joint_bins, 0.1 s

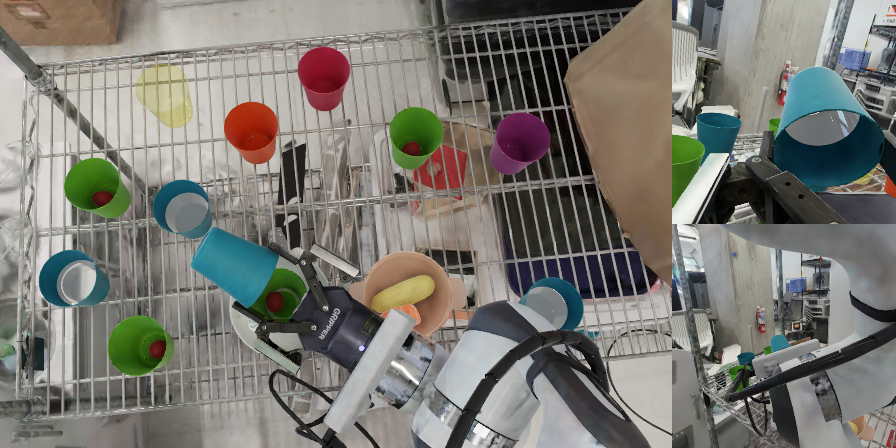R joints -30 55 16 -109 102 102 0, 661 79 155, 58 81 8, 78 -58 24, 75. Camera 531 -2 855, 25 -2 -97, -8 -100 0

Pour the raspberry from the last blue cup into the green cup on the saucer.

128 128 128 128 128 128 128 99
